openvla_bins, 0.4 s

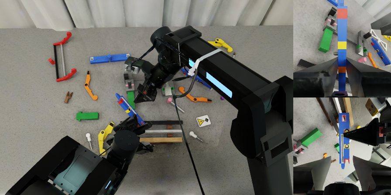R -24 -3 643, -59 56 59, -25 57 -78, 44. L -45 64 680, 16 -58 80, 80 -40 -45, 12. Camera 761, 0 -38 -93

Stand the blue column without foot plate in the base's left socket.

128 128 128 128 128 128 133 136 131 134 131 128 137 0
